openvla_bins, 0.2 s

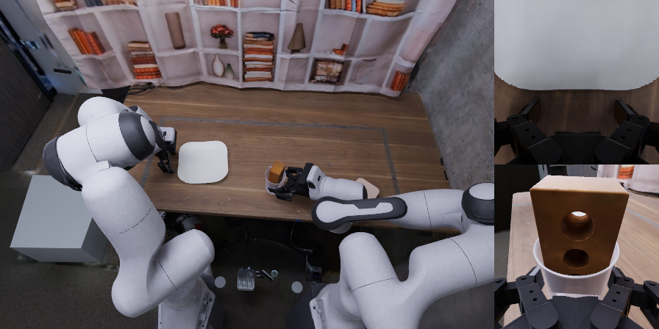R 105 62 1148, -83 -12 55, 43 -75 49, 67. L -313 -7 1281, 25 51 82, 6 84 -54, 85. Camera 1094, 1 -54 -84

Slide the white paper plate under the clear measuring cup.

128 128 128 128 128 128 82 138 128 129 128 129 129 255
